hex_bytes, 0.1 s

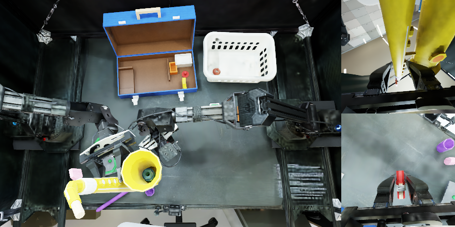R -30 819 46, 32 87 -38, -80 3 -60, 22. L -150 508 -48, 34 -43 -84, 89 -15 43, 39. Camera 860, -2 98 22, 100 2 0

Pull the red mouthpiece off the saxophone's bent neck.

8058017F87F87F7800FFF800800800800800800893
